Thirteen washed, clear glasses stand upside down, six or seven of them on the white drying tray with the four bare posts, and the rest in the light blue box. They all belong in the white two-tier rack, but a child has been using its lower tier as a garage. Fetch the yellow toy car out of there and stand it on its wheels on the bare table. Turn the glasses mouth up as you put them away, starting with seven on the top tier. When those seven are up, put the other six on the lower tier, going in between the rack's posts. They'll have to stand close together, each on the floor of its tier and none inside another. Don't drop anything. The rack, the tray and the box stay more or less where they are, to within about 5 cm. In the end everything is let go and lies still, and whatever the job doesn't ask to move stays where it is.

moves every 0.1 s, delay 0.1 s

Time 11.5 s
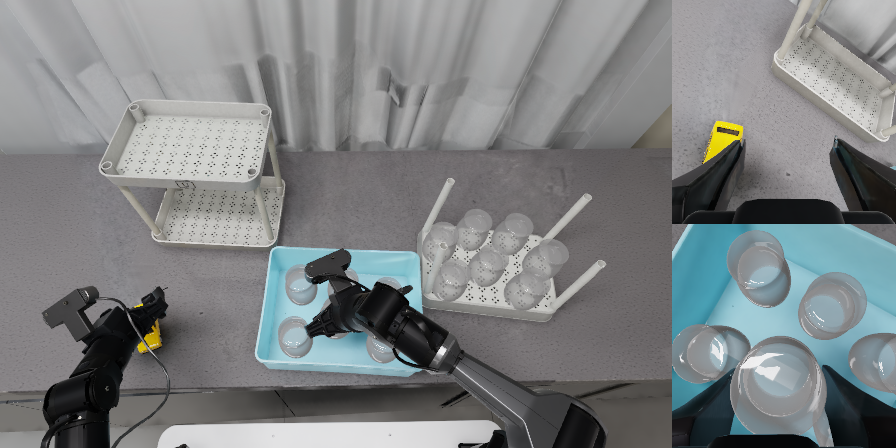C559 R498679313471589535590513543061 L415669317494559581578452540067

R471379545520525563490 L557422528510503453526
R469375552521525569490 L561423528508507453526
R467380553520519572490 L566424528506513454513
R466384551521514573490 L568424527504516454500
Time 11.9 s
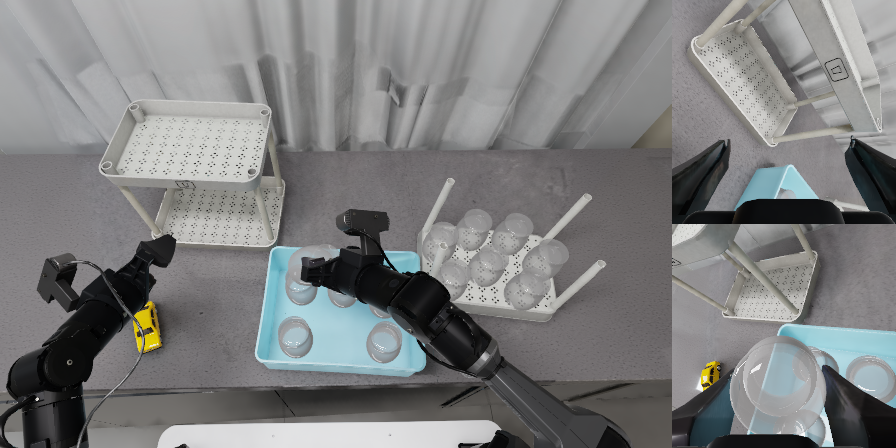C559 R487646332437544564570568521061 L433643329526545585541415532092

R457404542521505565490 L565431525502519459500
R449422533520498556490 L562435522501520464500
R457443520519495539490 L549450514501517474500
R468451508517495527490 L537462507501514481500
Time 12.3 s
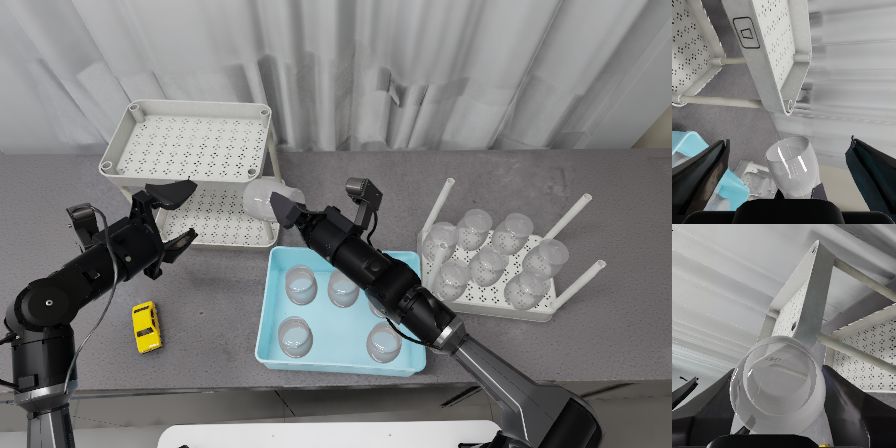C559 R471638347429509570535590524061 L446628340550533580517406528092

R486447496515497519490 L525473497502510488500
R499440489515498516490 L519478492503507492500
R506437487514499515490 L516480488503506494500
R508437488513499514490 L515481488503505494500
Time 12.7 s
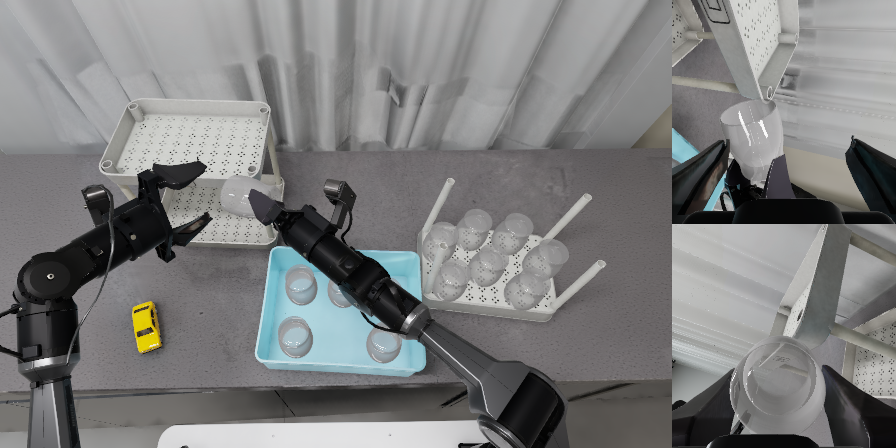C559 R465640348427504568530591527061 L449626342554531578513405529092

R508439488513499514490 L515481488503505495500
R508440488513499514490 L515482488503505495500
R508448488512499512490 L512484489503505495500
R507460490509499509490 L508488492502503496500
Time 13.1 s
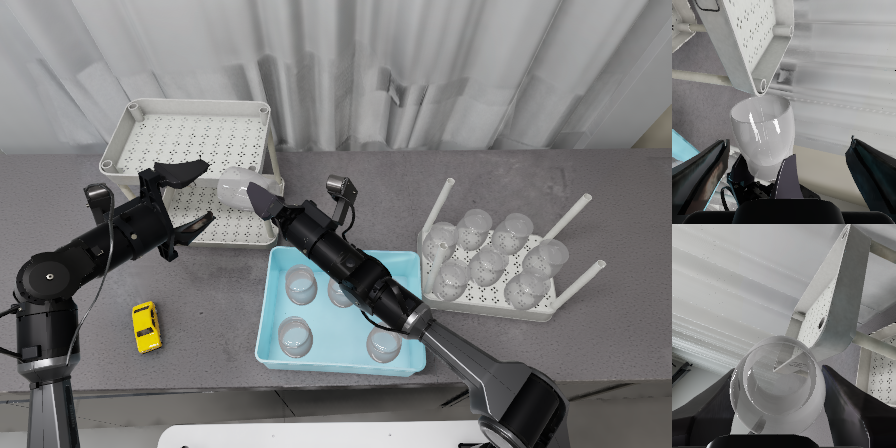C559 R466629347427492568522591534061 L452624341558528577510404527092

R504475493505500505490 L505492494502502498500
R501491497 L501495496
R499502500 L500497498
R499506502
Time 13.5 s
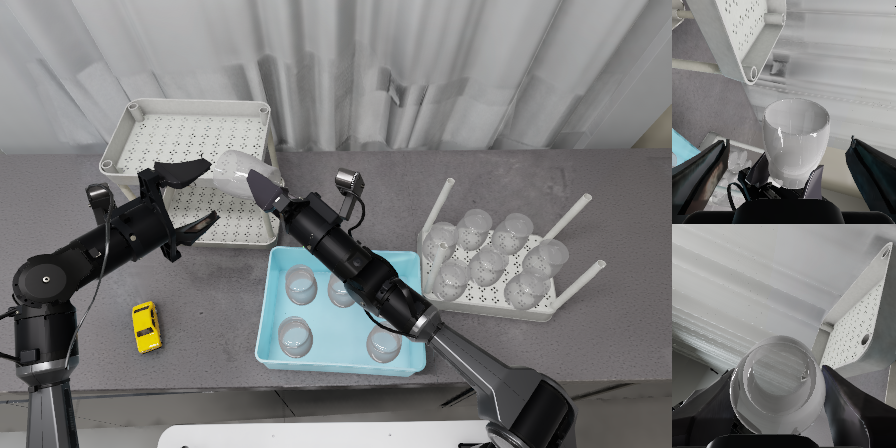C559 R467623345427487567518591538061 L453622339559526576509404526092

R499506502
R499505502
R499505501
R499505501
R499505501
R499504501
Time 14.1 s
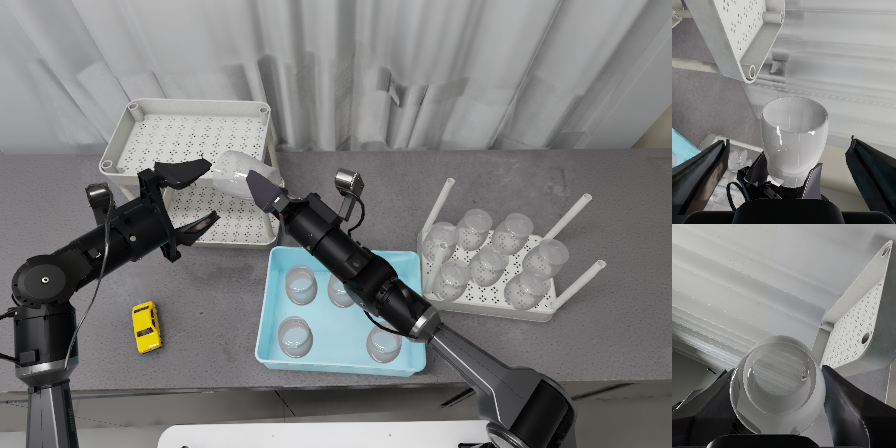C559 R467624345427487567519591538061 L453622339559526576509404526092

R499503501
R499503501
R499502501
hold
hold
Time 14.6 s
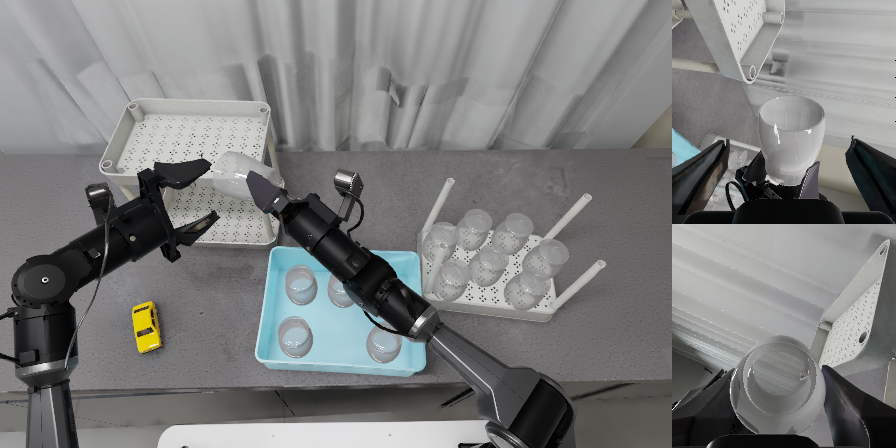C559 R467624346427488567519591537061 L453622339559526576509404526092

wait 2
L504500506501499500500
L508500513501498500500
L513500520502497500500
L515502526501496500500
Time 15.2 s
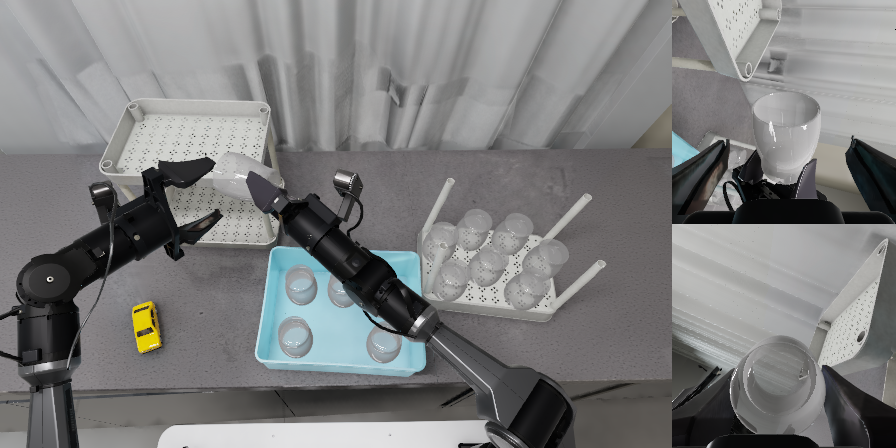C559 R467625346427488567519591537061 L457621342560525576510403523092

L513504527501496500500
L512504524501496500500
L508502518501496501500
L506500514501497501500
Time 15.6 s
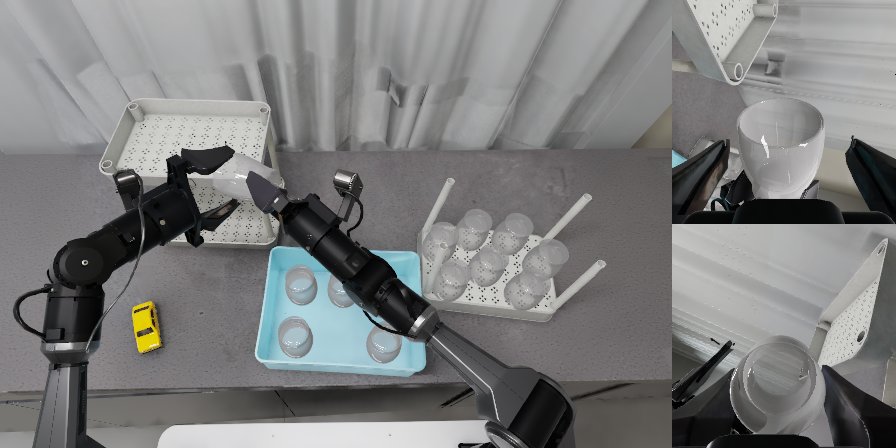C559 R467625346427488567519591537061 L461623347559525577509403524092

L501499509502497501500
L499499507502497501500
L497499506502497501469
L497499505501497501469
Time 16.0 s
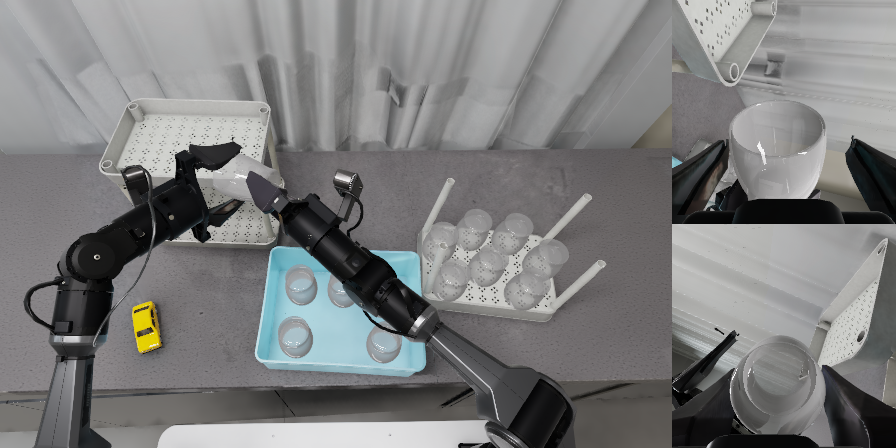C559 R467624346427487567519591537061 L462623348559526577510404525075

L497499505501497500482
R499504499 L496497505502497500492
R499503499 L496497505502497500492
R499503500 L496497505502497500492
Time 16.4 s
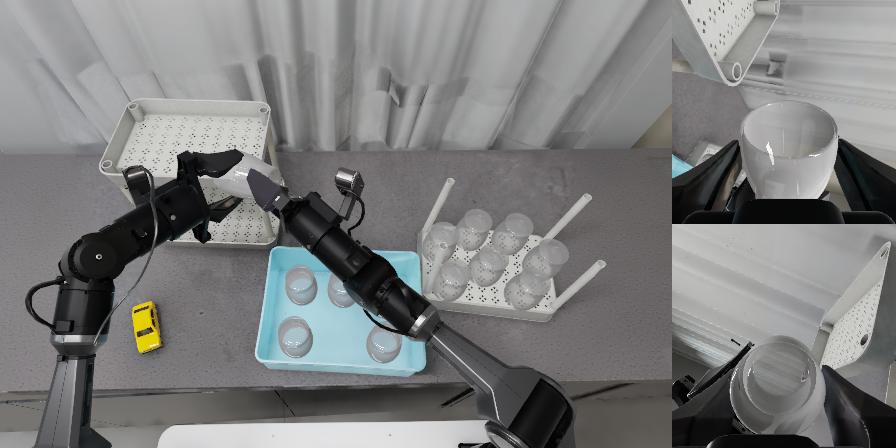C559 R467623346427487568518591537061 L462623348558526577510404525070

R498512502498500497521 L495490504504497499490
R497520503496500495521 L494484503506496497490
R502519501496500495514 L490487503505497498490
R508518498496501496500 L488492501502500499490
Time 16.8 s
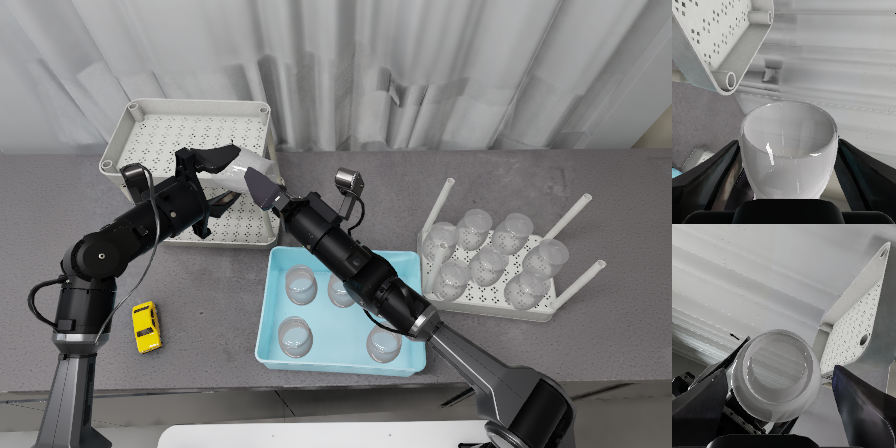C559 R467625346427488567519591537081 L461622351555523580509403521070

R514517494496501496500 L481491504505499504490
R519515492497501497500 L476489507508499509490
R528524492495503492500 L467479514514496516490
R536533492492506486500 L461470520519494521490
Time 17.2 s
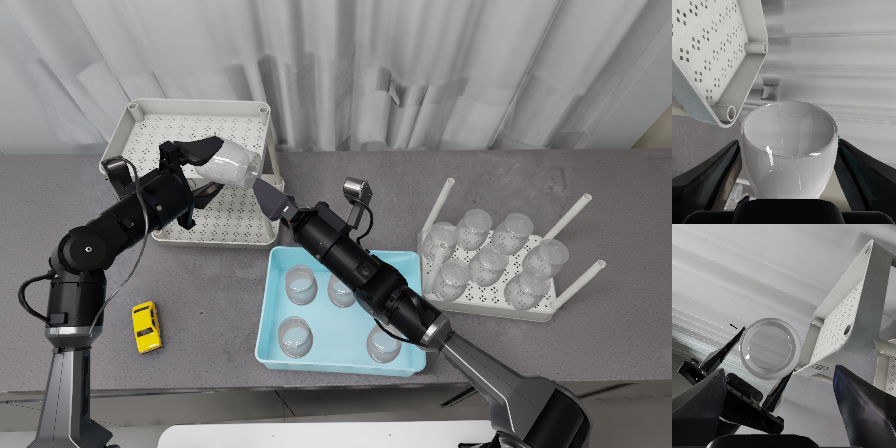C559 R473627342427492568522591535081 L451621356549522584517403515070

R541557491492506465500 L453466530523492529490
R543577489492505447500 L447466538526490536490
R539589491493498435500 L446473542526490546490
R536593493492492430500 L448479542525490554490
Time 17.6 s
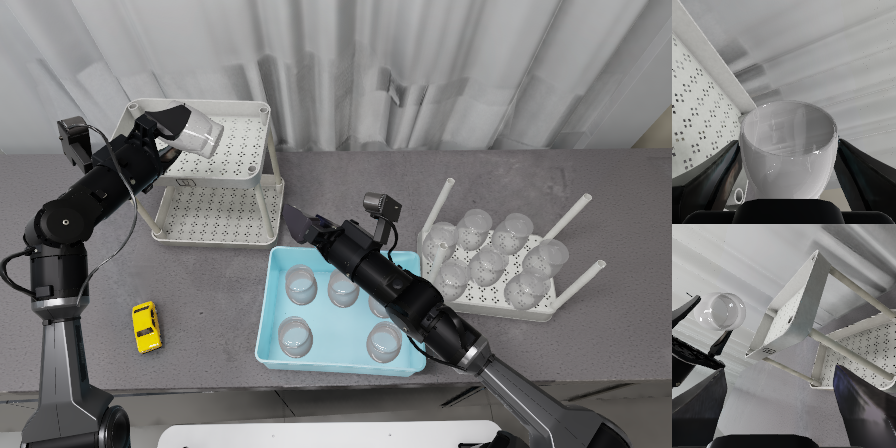C559 R488646336436533570568567531081 L432615373532517593558419494070

R533591492490483431500 L454485536521492559490
R531587491487477435500 L459486532519493561490
R529584492484472442500 L466487525516494557490
R527580491480470448500 L470485520514495552490
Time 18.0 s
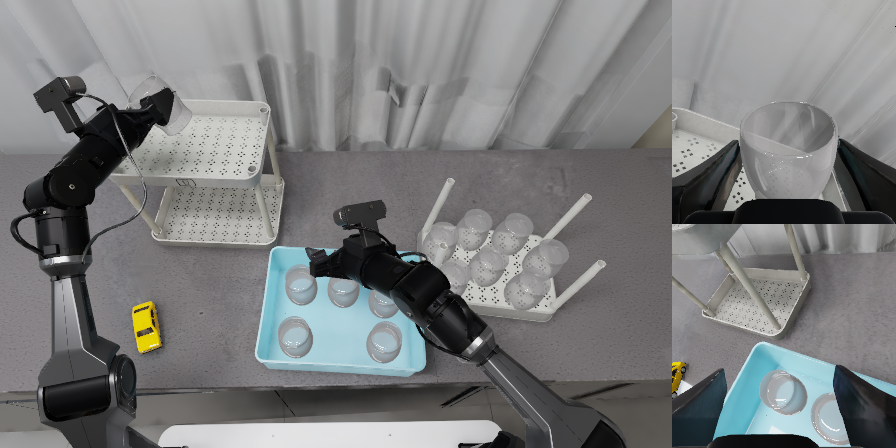C559 R498668334457574553586514550081 L419621388518521596595471489070

R521564492481476462500 L479481510512496538490
R516550492483483474500 L487476501510498527490
R511534492487492485500 L494470492509498515490
R508525492489497491500 L497465486509499509490
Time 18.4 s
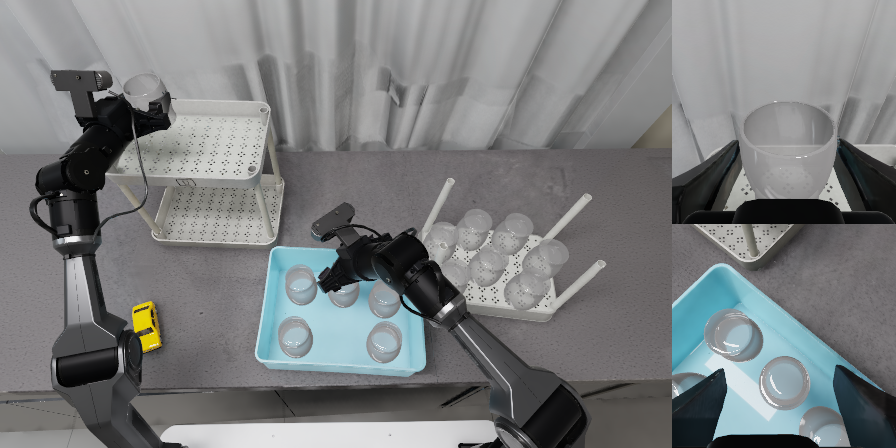C559 R501678334469587539576498565081 L414625394512523597599497488070

R508521491490500494500 L499464483509499506490
R508520491491501495500 L500464482509499504490
R508520491491501495500 L500465482508499503490
R508520491491501495500 L500465482508499503490
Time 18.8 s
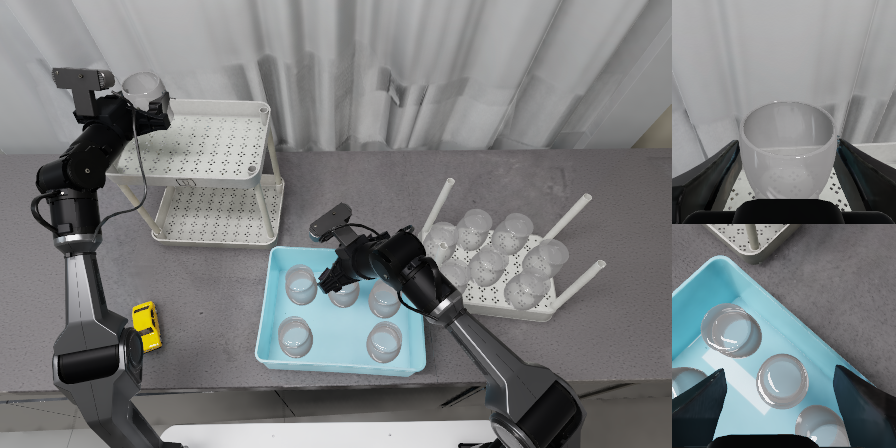C559 R501678334469587539576498565081 L414624394512522597599499488070

R507518492492501495500 L501468484507499503490
R505514494494501497500 L501474487506499502490
R503509496496500498500 L500484492504499501490
R502504498 L499495498
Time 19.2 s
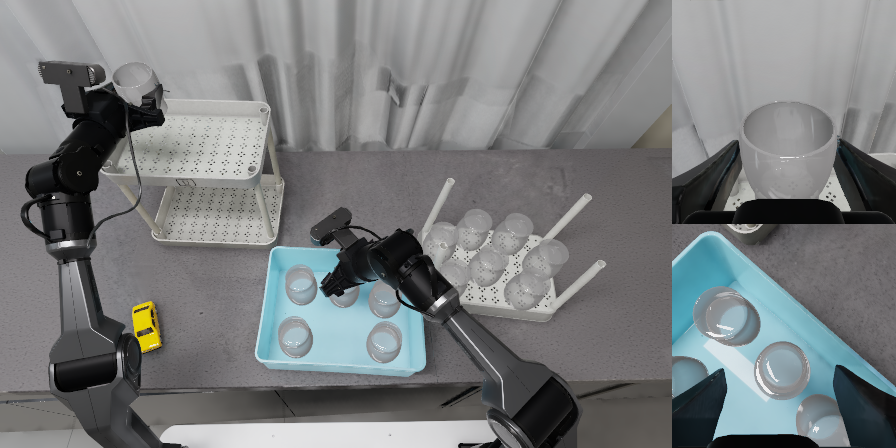C559 R503682332473590533576499565081 L414615390511515598599502489070

R501501499 L498503502
L499506503
L499506503
L500505503
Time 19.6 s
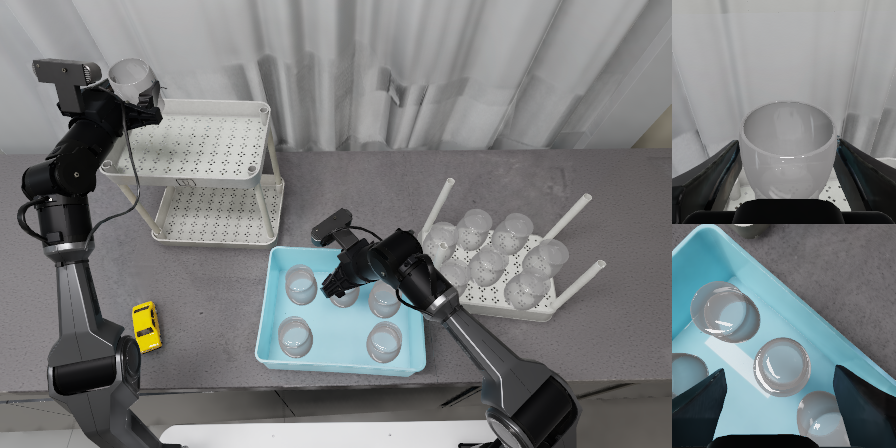C559 R503683332473591532576499565081 L414614390511515598599502489070

L500505503
L500505503
L499504502
L499503502
L500502501
hold
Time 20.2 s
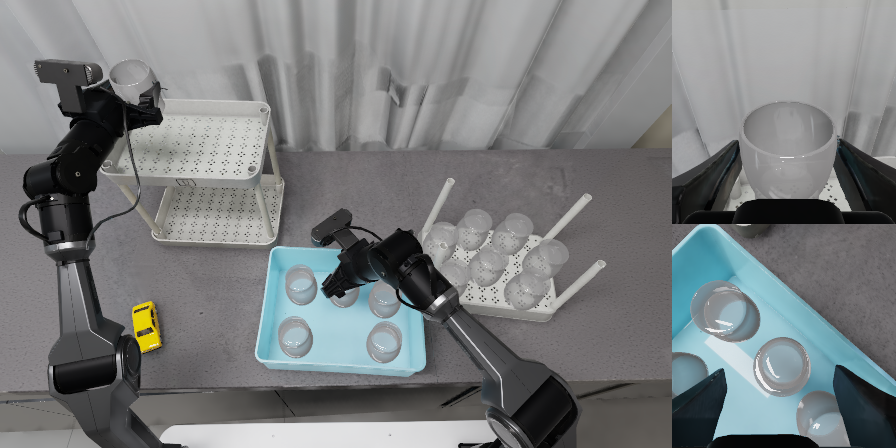C559 R503683332473591532576499565081 L414616390511516598599502489070

hold
hold
R499508502501501501500 L502503505
R498516503 L504507511
R497529504 L503516520
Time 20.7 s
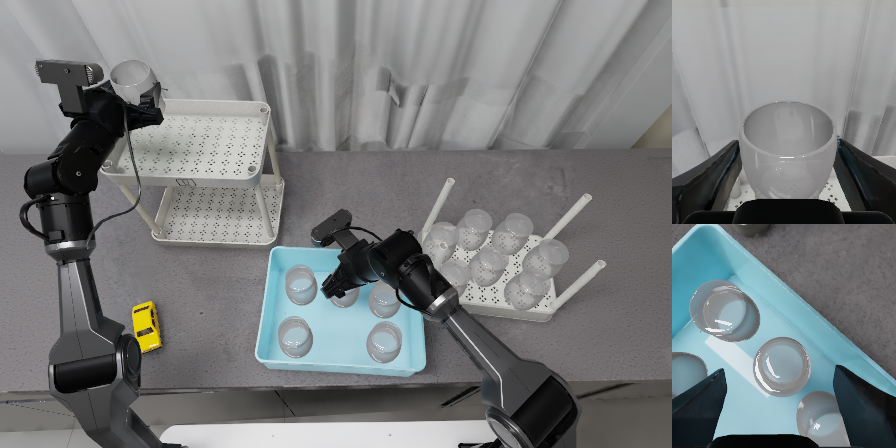C559 R503685332474591532576499565081 L414617391510516598599502489070

R496535505 L505522527
R496534505 L504525526501501500490
R495530505 L504528523500502501490
R495521504501499501500 L504528515
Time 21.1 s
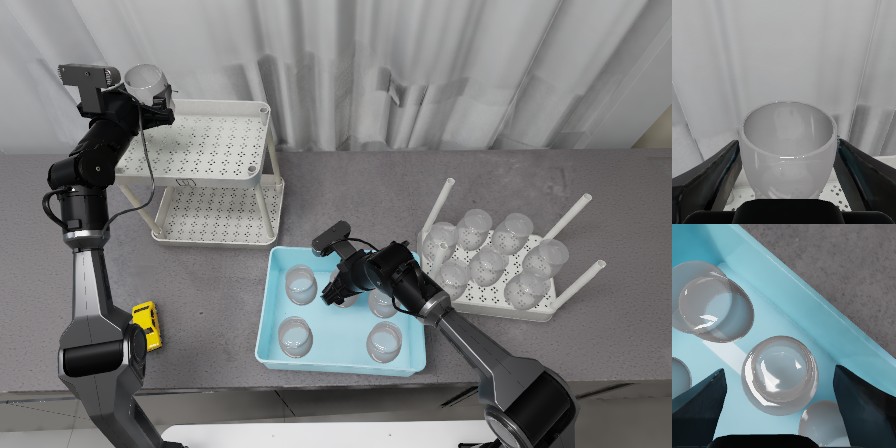C559 R503696333474591532576499565081 L414627400511518598599502489070

R496515503 L505525508
R497508502 L505517502500501500490
R498504501 L505506497
R499501501501500500470 L506496493
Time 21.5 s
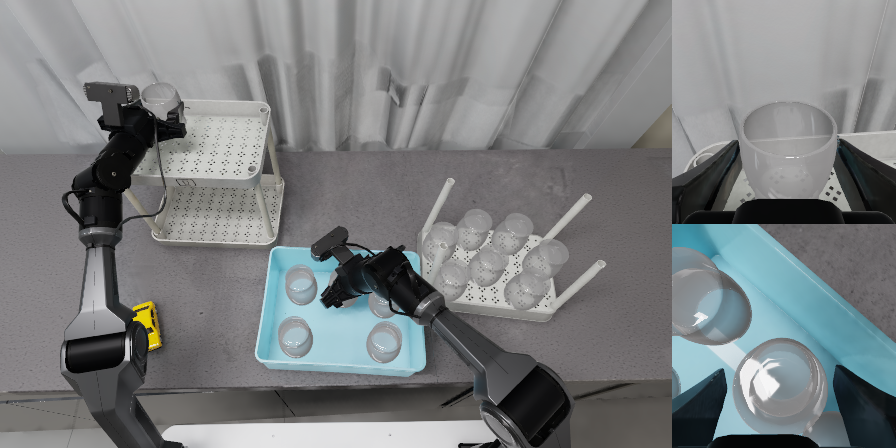C559 R502700333473591532576499565075 L414639403511521597599501488070

R499501501501500500470 L506495492
R499501501501500501484 L506494493501501500514
R499501501501500501492 L506494494500502500514
R499501501501500500492 L507495494500502500509
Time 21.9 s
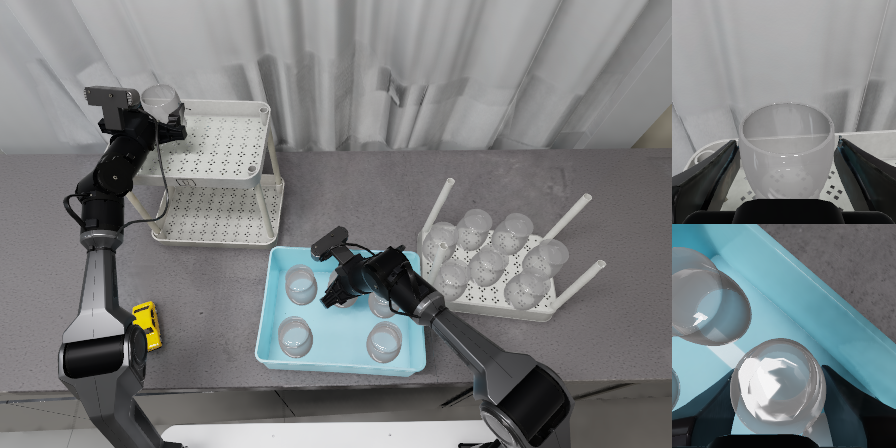C559 R502700333473591532576499565060 L414637403510518598599502489082

R499501501501500500492 L507498495
L507500496
L508503496498503500500
R499492500501500501490 L507511493494503500500
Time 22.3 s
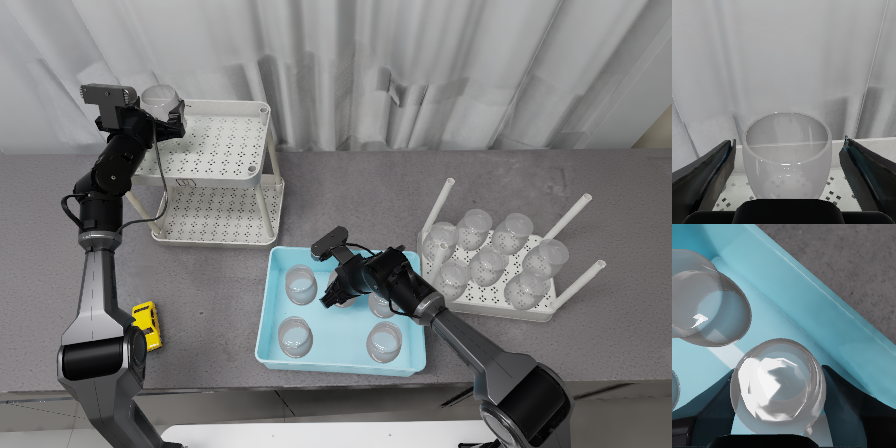C559 R502700334473591532576499565060 L414635402510516598599502489082

R499483500501500502490 L506519490490504500500
R499471498 L502515482491504501500
R499460496500501502490 L497506475493502502500
R496443493502505508490 L499495465494502499500
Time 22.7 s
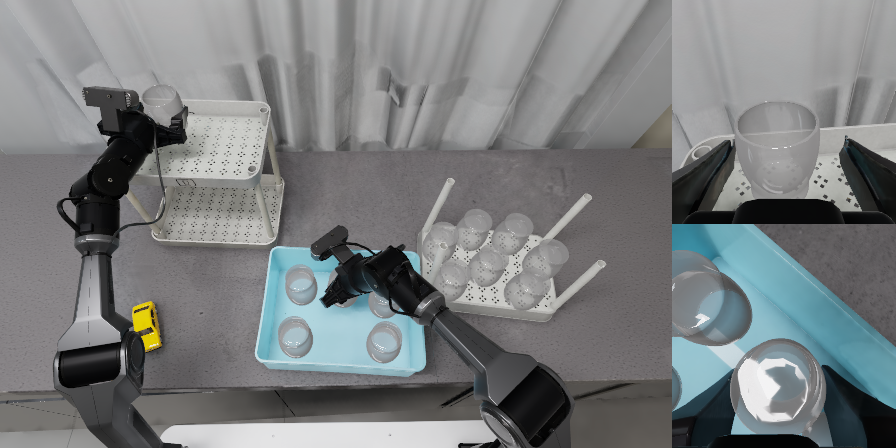C559 R502695333473591531576500565060 L416636396514523596599502485082

R494431489503508513490 L501485458495502497500
R487412493508513525490 L508481446493502485500
R482399499512516535490 L514482439490502474500
R474388508515520547490 L522489433485501459500
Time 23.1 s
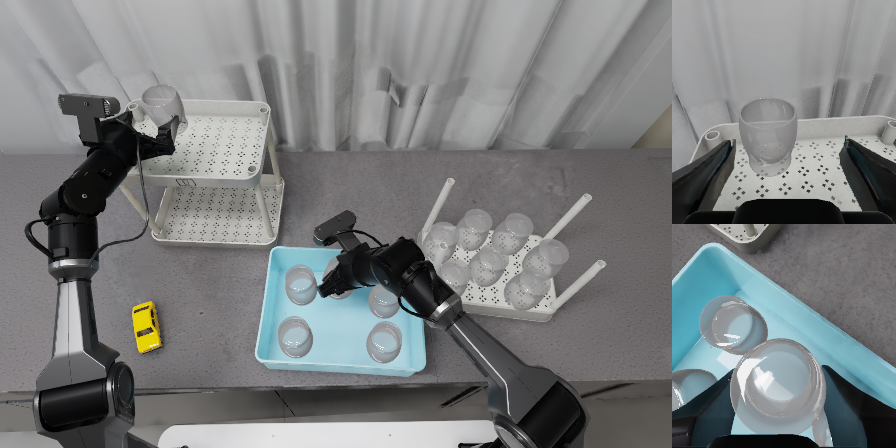C559 R499677332462584539582512555060 L418626379518524596598490484082

R469382515516522556490 L528495432481501449500
R467381521515522563490 L535502437477502442511
R468382522514520566490 L539507443475503439511
R466393523513515566490 L543512454473506439505
